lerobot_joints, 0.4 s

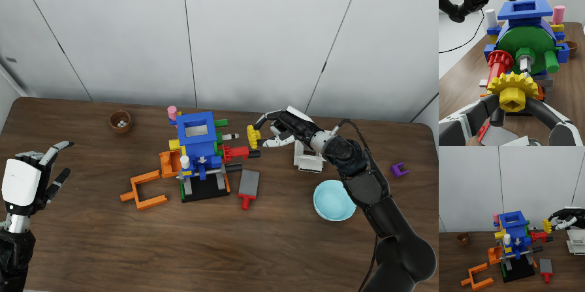R joints -57 -47 44 14 38 26 26, 528 -117 204, -33 84 -44, 94 31 -10, 27, tips -4 132 180, -6 177 177, -16 123 108, -30 128 112, -51 130 118. L joints 4 41 12 -26 34 -3 4, 406 320 247, 66 -46 -59, 54 -26 80, 67, tips 53 118 170, 49 205 164, 39 129 100, 54 131 101, 76 130 103. Camera 102 -56 1005, 44 4 -90, 8 -100 0
{"right_j1.pos": -56.8, "right_j2.pos": -47.1, "right_j3.pos": 44.0, "right_j4.pos": 13.6, "right_j5.pos": 37.9, "right_j6.pos": 25.6, "right_j7.pos": 25.7, "right_grip.pos": 28, "right_thumb_x.pos": -3.6, "right_thumb_y.pos": 132.2, "right_thumb_z.pos": 180.4, "right_index_x.pos": -6.1, "right_index_y.pos": 176.8, "right_index_z.pos": 176.6, "right_middle_x.pos": -16.2, "right_middle_y.pos": 122.8, "right_middle_z.pos": 108.5, "right_ring_x.pos": -29.8, "right_ring_y.pos": 128.3, "right_ring_z.pos": 112.1, "right_little_x.pos": -51.0, "right_little_y.pos": 129.9, "right_little_z.pos": 118.1, "left_j1.pos": 4.1, "left_j2.pos": 41.4, "left_j3.pos": 11.7, "left_j4.pos": -26.4, "left_j5.pos": 34.3, "left_j6.pos": -3.0, "left_j7.pos": 3.7, "left_grip.pos": 69, "left_thumb_x.pos": 52.6, "left_thumb_y.pos": 117.6, "left_thumb_z.pos": 170.2, "left_index_x.pos": 48.9, "left_index_y.pos": 204.7, "left_index_z.pos": 163.6, "left_middle_x.pos": 39.4, "left_middle_y.pos": 128.6, "left_middle_z.pos": 100.3, "left_ring_x.pos": 54.3, "left_ring_y.pos": 130.8, "left_ring_z.pos": 101.3, "left_little_x.pos": 76.0, "left_little_y.pos": 130.2, "left_little_z.pos": 103.0}

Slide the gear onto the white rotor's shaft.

{"right_j1.pos": -64.7, "right_j2.pos": -48.2, "right_j3.pos": 57.8, "right_j4.pos": 18.2, "right_j5.pos": 50.1, "right_j6.pos": 26.1, "right_j7.pos": 21.7, "right_grip.pos": 0, "right_thumb_x.pos": -3.7, "right_thumb_y.pos": 132.0, "right_thumb_z.pos": 180.5, "right_index_x.pos": -6.1, "right_index_y.pos": 176.3, "right_index_z.pos": 176.5, "right_middle_x.pos": -16.2, "right_middle_y.pos": 122.9, "right_middle_z.pos": 108.4, "right_ring_x.pos": -29.8, "right_ring_y.pos": 128.3, "right_ring_z.pos": 112.1, "right_little_x.pos": -51.0, "right_little_y.pos": 129.9, "right_little_z.pos": 118.1, "left_j1.pos": 4.1, "left_j2.pos": 41.4, "left_j3.pos": 11.7, "left_j4.pos": -26.4, "left_j5.pos": 34.3, "left_j6.pos": -3.0, "left_j7.pos": 3.7, "left_grip.pos": 75, "left_thumb_x.pos": 52.5, "left_thumb_y.pos": 118.0, "left_thumb_z.pos": 170.2, "left_index_x.pos": 48.8, "left_index_y.pos": 204.2, "left_index_z.pos": 163.7, "left_middle_x.pos": 39.4, "left_middle_y.pos": 128.6, "left_middle_z.pos": 100.3, "left_ring_x.pos": 54.3, "left_ring_y.pos": 130.8, "left_ring_z.pos": 101.3, "left_little_x.pos": 76.0, "left_little_y.pos": 130.2, "left_little_z.pos": 103.0}
